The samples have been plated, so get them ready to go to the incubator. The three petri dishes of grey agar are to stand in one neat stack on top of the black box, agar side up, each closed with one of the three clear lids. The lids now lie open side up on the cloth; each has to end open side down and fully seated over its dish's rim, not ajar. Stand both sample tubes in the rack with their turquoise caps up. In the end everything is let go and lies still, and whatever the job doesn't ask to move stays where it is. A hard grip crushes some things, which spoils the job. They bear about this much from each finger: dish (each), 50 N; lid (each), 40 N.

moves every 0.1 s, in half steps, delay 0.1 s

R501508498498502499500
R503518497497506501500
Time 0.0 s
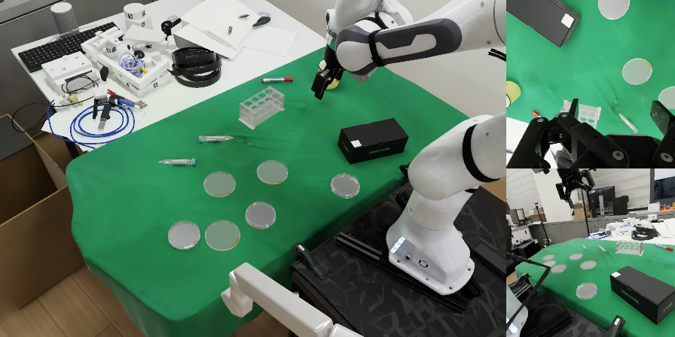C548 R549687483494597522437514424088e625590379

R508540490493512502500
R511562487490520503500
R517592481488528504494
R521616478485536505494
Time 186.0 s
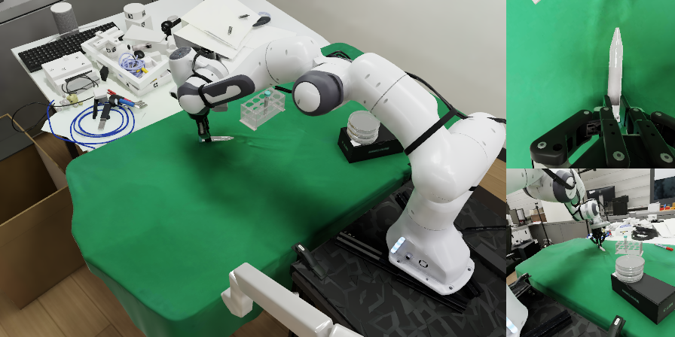C548 R462768519518598502510500400015e545661455

R510462514515518495490
R517454519524532492490
R521452518532542488490
R523452514536548487490
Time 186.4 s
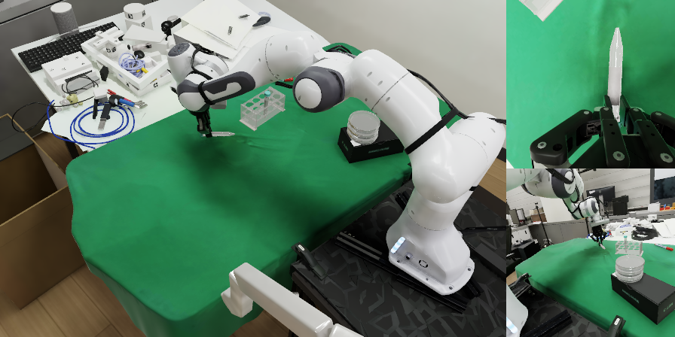C548 R463763521521598506499507400015e544658454

R523454514540550489490
R526456516541550491490
R528456516543550492490
R528456516544548494490
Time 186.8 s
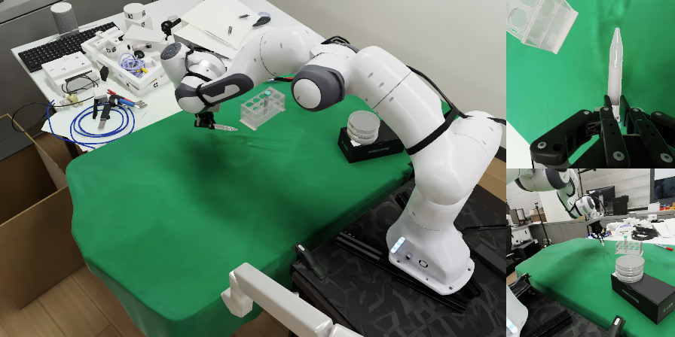C548 R466756524529594519474527407015e542652451

R528456516546548497490
R526458516545546499490
R524458515546544501490
R524458515548544502490
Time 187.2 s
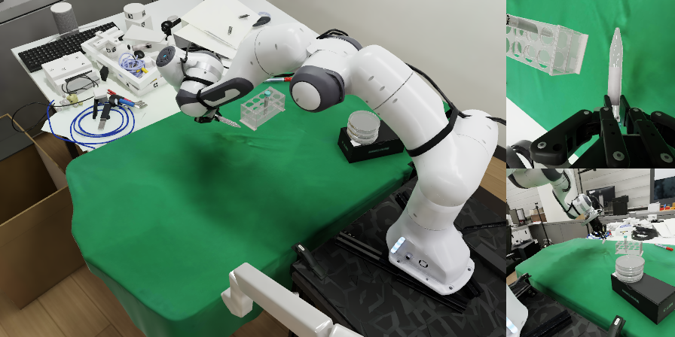C548 R472749529538586533450549428015e540646446

R523458514549542505490
R521460512551540505490
R521460512550538507490
R519460511552538508490
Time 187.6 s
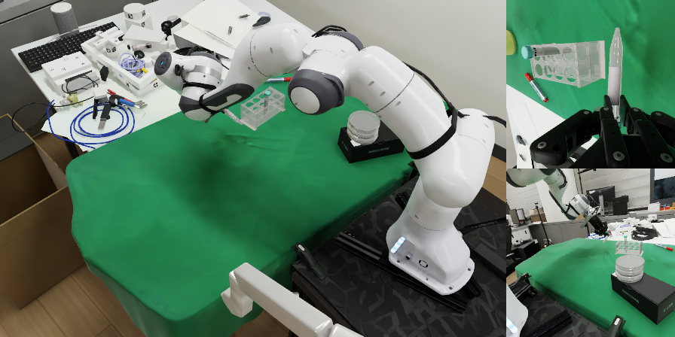C548 R476744532544579544437562453015e539643442

R519462511552536510490
R518462510553534512490
R518462510555532513490
R516462510555530513490
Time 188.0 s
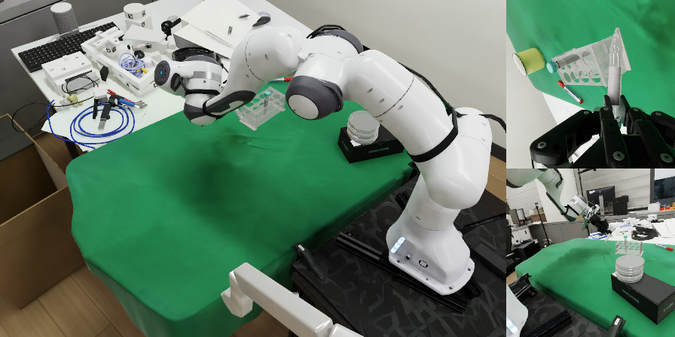C548 R482739536550568554426566485015e537641437

R516462510556528515490
R514464509555526517490
R514466509557522518490
R512466508557520518490
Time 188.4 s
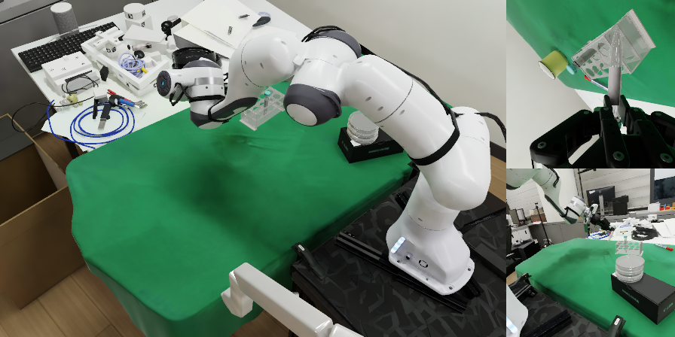C548 R487733540554555563421559517015e535641433

R509470510557518520490
R507472511558516521490
R506476513558514521490
R504482514558512521490
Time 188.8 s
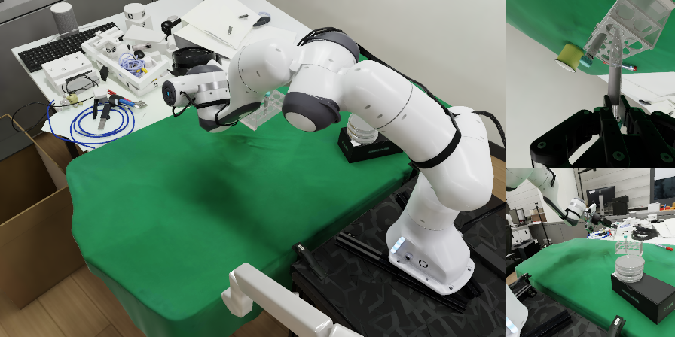C548 R494727545558540571419538545015e534640428

R500490513555508519490
R495496513551504518490
R490504511548502515490
R484510509544500513490
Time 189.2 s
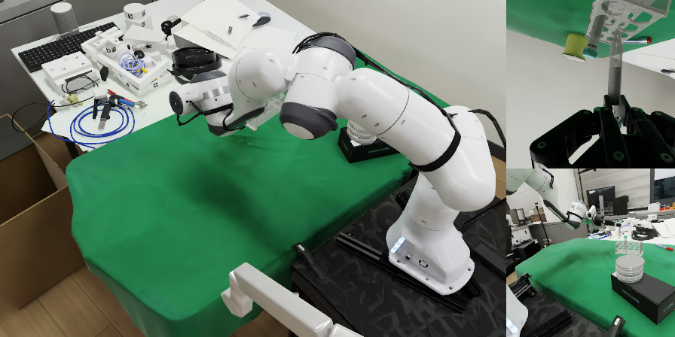C548 R500724548560528575420516558015e532643426

R477512505537496511490
R472514501529494508490
R465510496518494502490
R458508494511492500490
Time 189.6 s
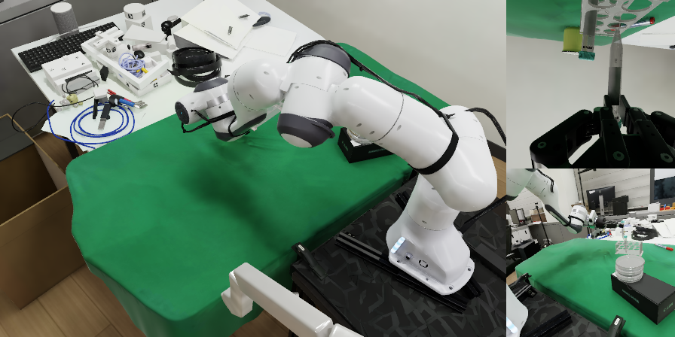C548 R503725550561521577421502562015e531646425

R456506491507492498490
R455504490505492498490
R455506490503492497490
R455508490503492497490
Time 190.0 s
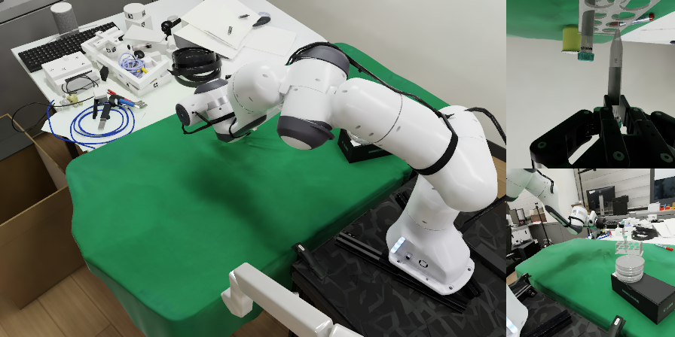C548 R503725550560519577421500562015e530647424

R458506492503492497490
R469506498503494497490
R484502503
R496498505
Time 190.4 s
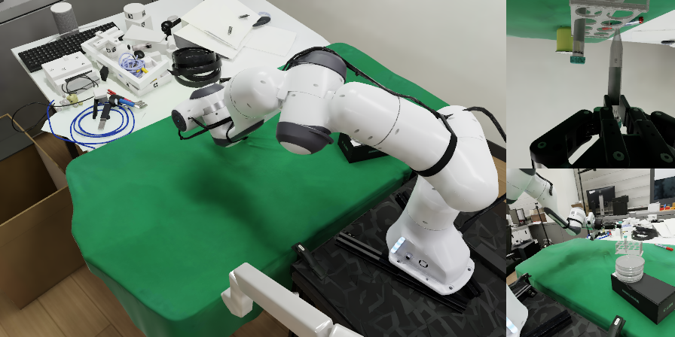C548 R498727548558518580419500559015e529649423

R502496507
R503496503
hold
hold
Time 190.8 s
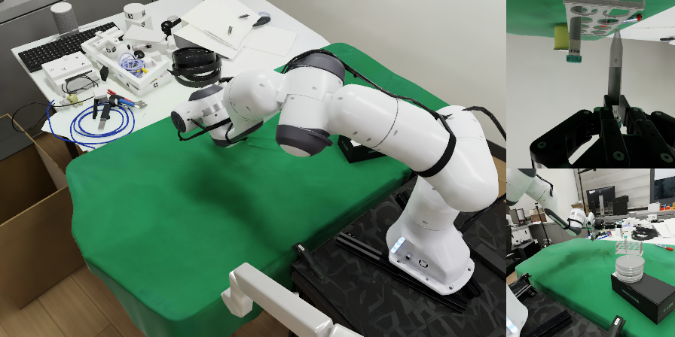C548 R497726549558516580419499558015e529651423

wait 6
R501504498
R501508498
R501514498
R498520499
R497526501
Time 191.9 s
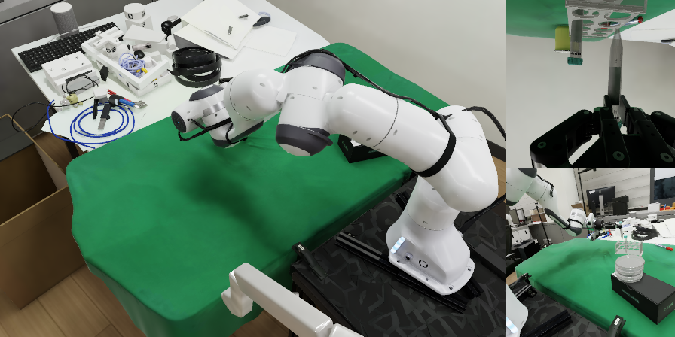C548 R498727549558517580419500559015e529651423

R497530503
R496536505
R496540505
R496546505
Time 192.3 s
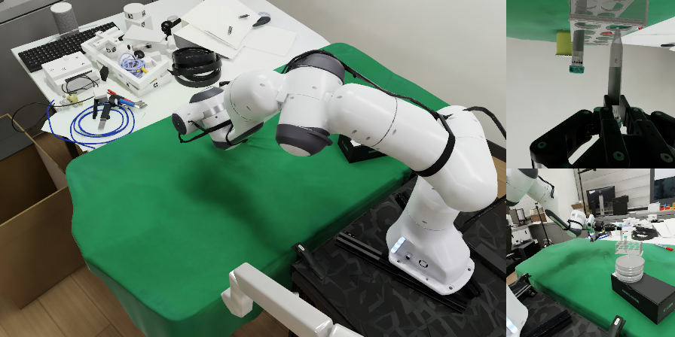C548 R498730549558518579419501559015e529652424

R496548505
R496548505502500501490
R497548508
R497546508499502504490
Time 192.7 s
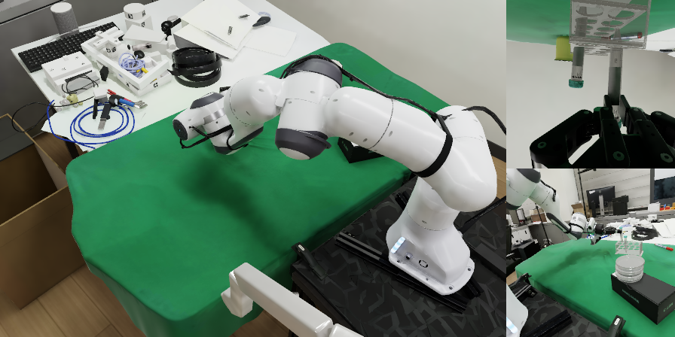C548 R498736549558518580419503558015e529656425

R499544510
R499536508
R499532508497502503490
R498532506495502502490
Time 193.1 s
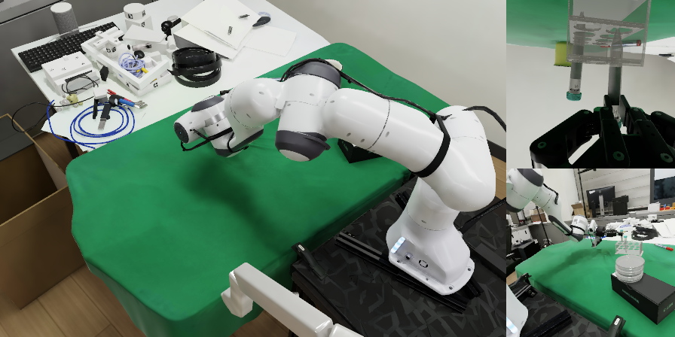C548 R498740550558519580419503558015e529659427

R498534506494502504490
R498532506495502502490
R498532506493502502490
R498534506493502502490
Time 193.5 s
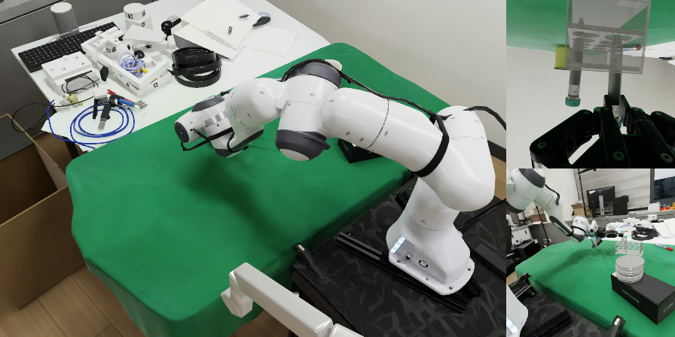C548 R498742551558520579419504558015e530660429

R497530503495502502490
R497526503
R497522501
R497522501
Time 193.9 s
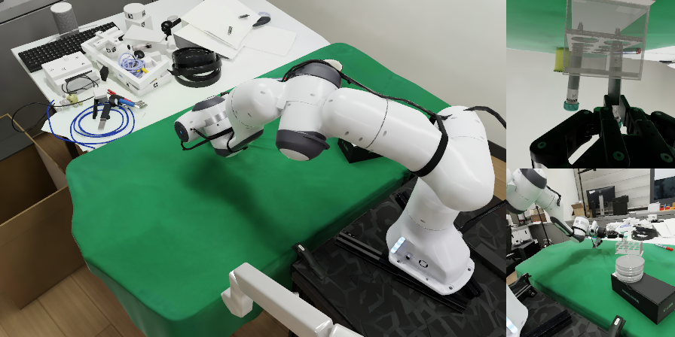C548 R498743551558521579419505558015e530661430

R498520499
R498520499
R497516501
R499510504
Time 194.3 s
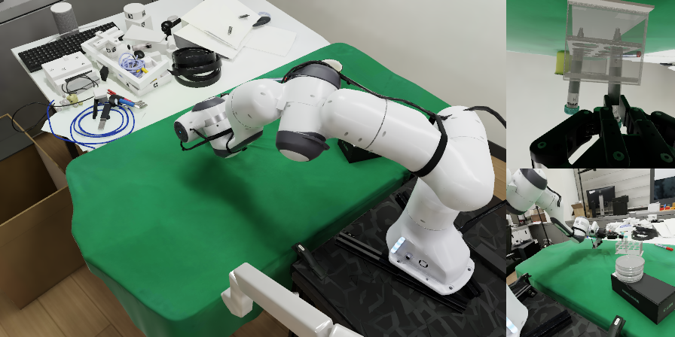C548 R498745551559523578420505559015e530662430

R499502504
R499498504
hold
hold
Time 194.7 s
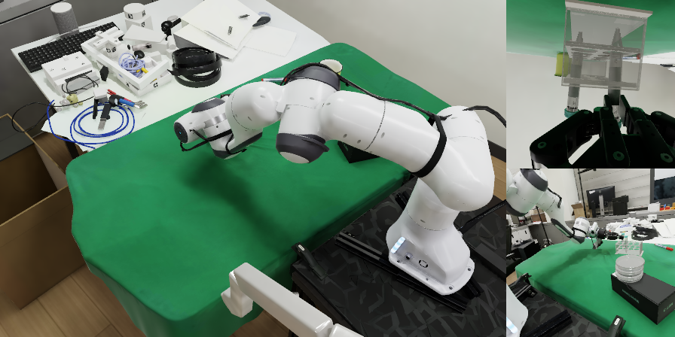C548 R498746551559523578420505559015e530663430

hold
hold
hold
hold
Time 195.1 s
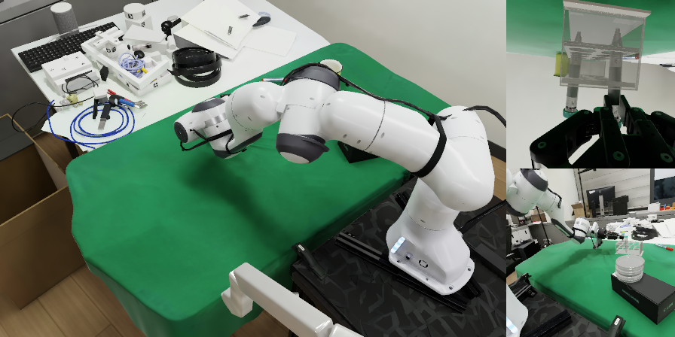C548 R498746551558523578419505559015e530663430

hold
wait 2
R504500499
R504500499
R504500499500500500525
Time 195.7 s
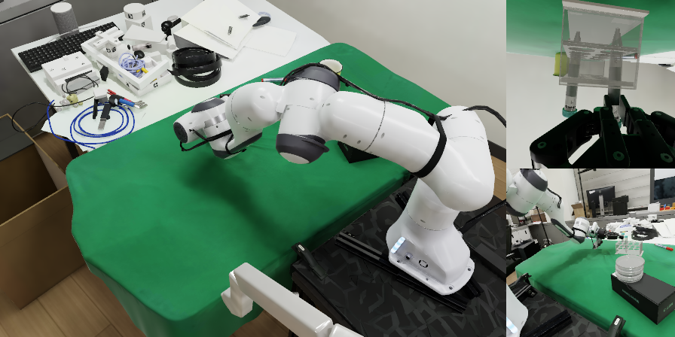C548 R497746551558523578419505559015e530663430

R503500499500500500525
R503500499500500500525
R501500498500500500516
R501500498499500502506
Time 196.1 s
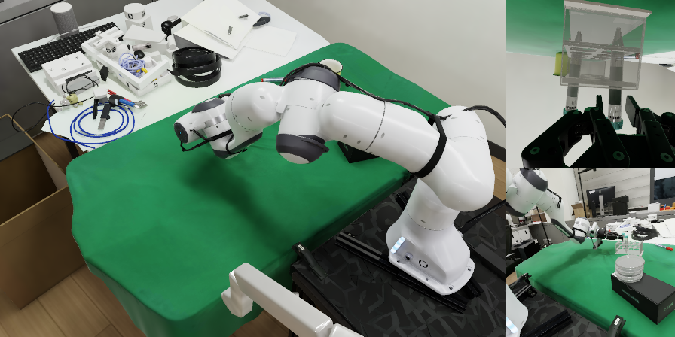C548 R498746551558523578419505559037e530663430

hold
hold
hold
hold
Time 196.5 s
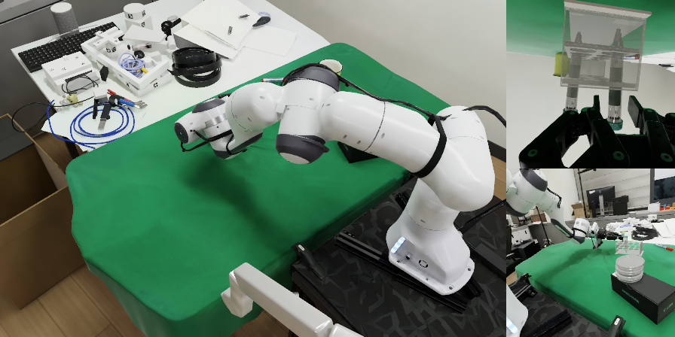C548 R498746551558523578419505559040e530663430

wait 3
R494494487
R485490478
R470476458500500500507
R460464439500500500507
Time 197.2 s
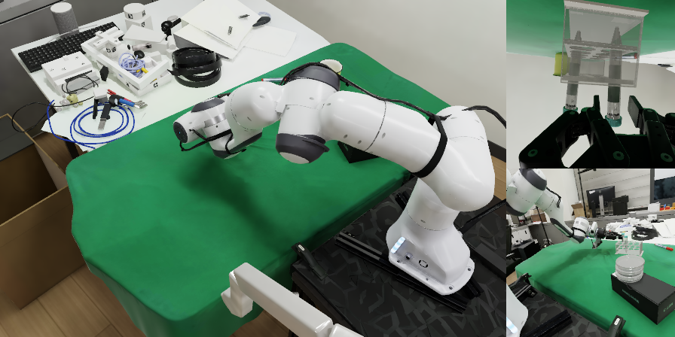C548 R496745550557524579419504558042e529661428

R456434427501502498540
R455408418501504498536
R469384432499504497538
R482370449497506497529
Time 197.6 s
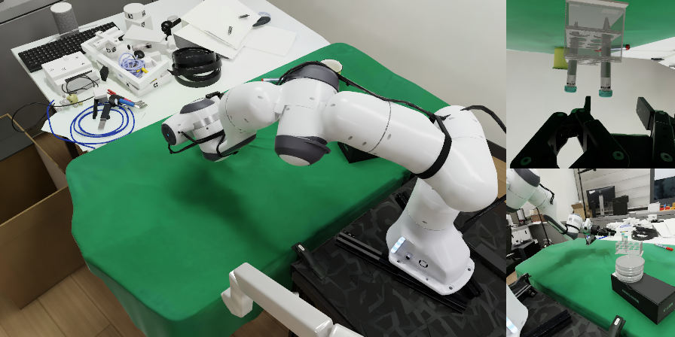C548 R488736541556523580418502557064e528657423

R499402472496506494519
R513440488496504494510
R518476498498504493500
R517496500500502494500
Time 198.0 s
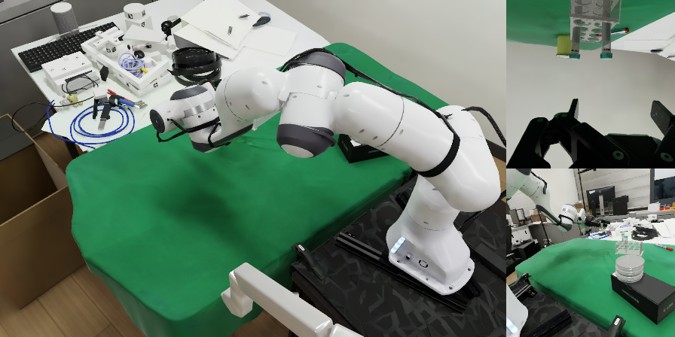C548 R485722536557525579419502558088e529647419

R509500499500502494500
R503498499502500494500
R498494499
R497494501
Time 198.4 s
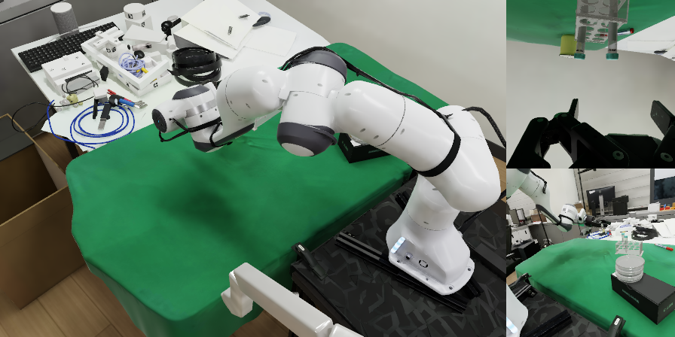C548 R487723536558525578419504559088e529646418

R497494501
R497496503
R496496505
R496498505
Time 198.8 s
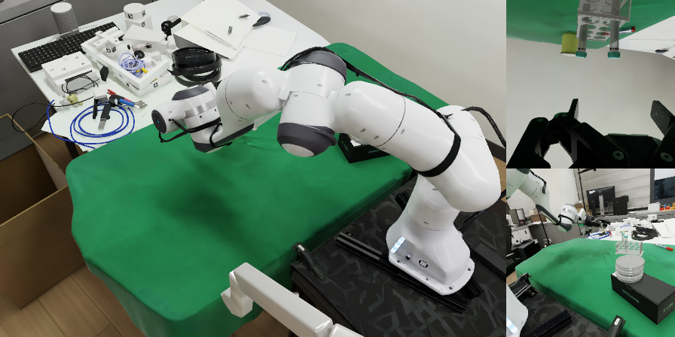C548 R487722535558524578419505559088e529646418

R496500505
R497502503
R497502503
R497502503
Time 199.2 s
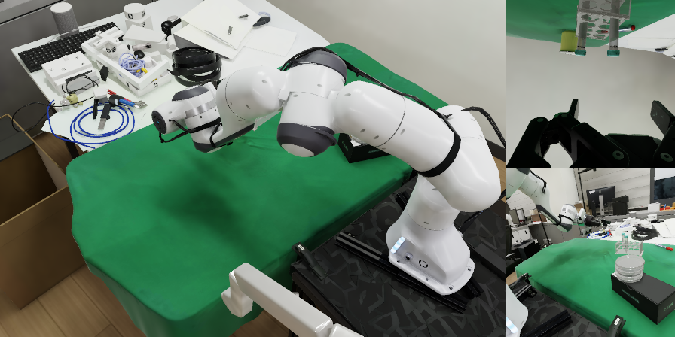C548 R487722536558523578419505558088e529646418

R497502503
hold
hold
hold
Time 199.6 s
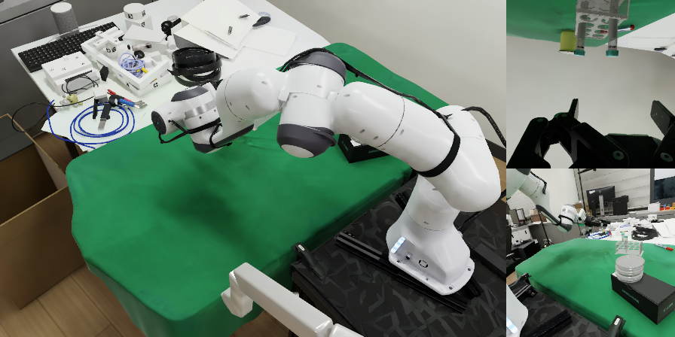C548 R486722536558522579419505558088e529647418

hold
hold
hold
hold
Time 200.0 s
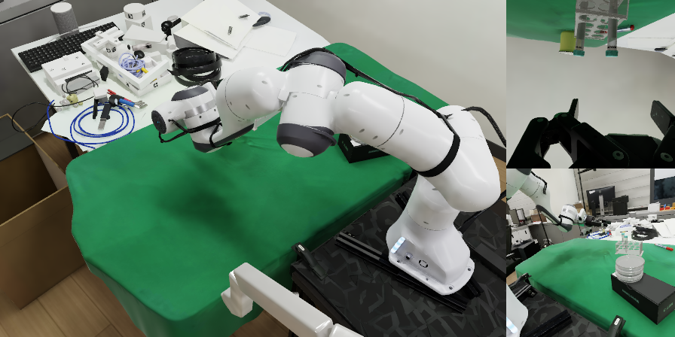C548 R487722536558523578419504558088e529647419

hold
hold
hold
hold
